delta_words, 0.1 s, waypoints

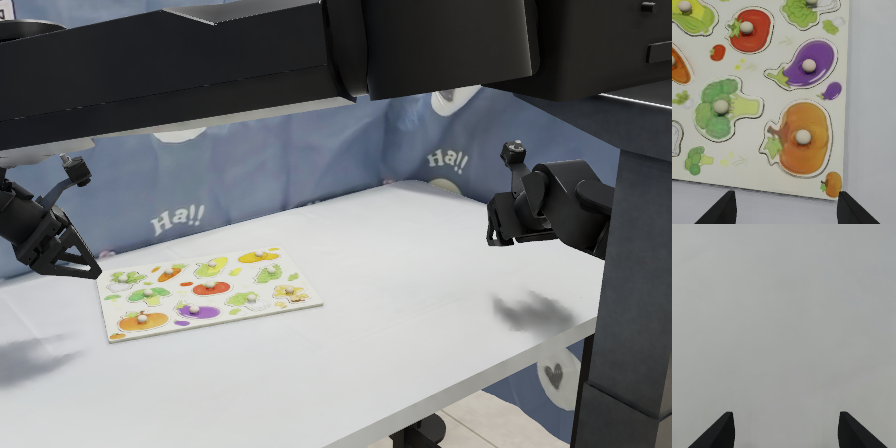R 250 429 1032, -21 71 67, 95 0 30, 47. L -324 412 901, 62 71 32, 47 -1 -88, 47. Camera 510, 0 37 93, 100 0 0

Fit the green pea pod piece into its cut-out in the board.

R away 1 tipaway 0 open 1 L left 4 up 5 near 1 tipaway 1 ccw 1 open 1
